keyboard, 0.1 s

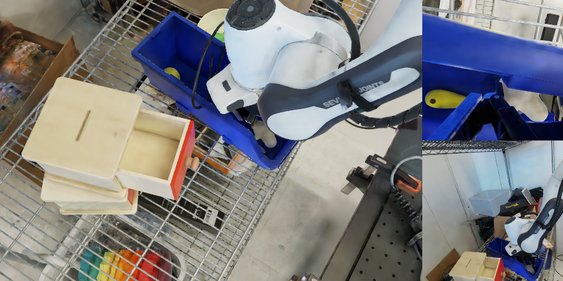R 115 791 363, 18 98 -6, 91 -19 -38, 47. Camera 823, 0 92 39, 100 0 0

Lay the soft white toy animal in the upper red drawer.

> x40
